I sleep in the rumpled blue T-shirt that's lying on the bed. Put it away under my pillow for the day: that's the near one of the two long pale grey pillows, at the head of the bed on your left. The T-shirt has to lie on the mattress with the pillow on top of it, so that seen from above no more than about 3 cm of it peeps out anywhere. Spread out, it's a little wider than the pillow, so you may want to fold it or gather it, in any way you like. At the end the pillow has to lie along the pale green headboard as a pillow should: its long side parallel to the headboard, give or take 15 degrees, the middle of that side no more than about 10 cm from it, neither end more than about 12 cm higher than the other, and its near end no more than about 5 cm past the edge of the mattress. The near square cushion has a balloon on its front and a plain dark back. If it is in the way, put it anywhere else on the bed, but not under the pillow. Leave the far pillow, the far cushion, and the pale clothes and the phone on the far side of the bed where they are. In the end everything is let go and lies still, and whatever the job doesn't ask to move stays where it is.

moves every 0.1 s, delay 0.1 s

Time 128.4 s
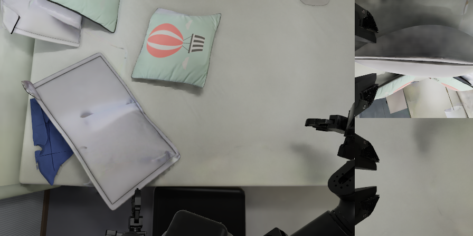C580 R621780285465593510410463524028e607683226 L428799215493532594535412532053e393720122

L500502509
L499502507
L499502506e503503498
L500503507e504503498
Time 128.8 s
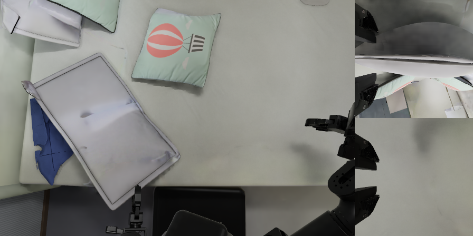C580 R621780285465593510410463524028e607683226 L428800219493532595535412532053e393722123

L499502507
L499501504
hold
hold
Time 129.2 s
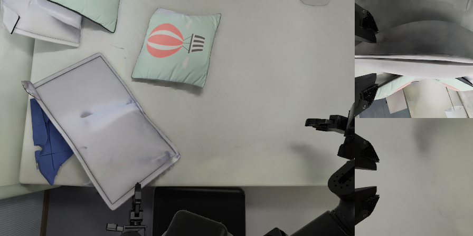C580 R621780285465593510410463524028e607683226 L428800221493532595535412532053e394723123

hold
hold
L500500500500500500460
L500500500500500500460
L500500500500500500460
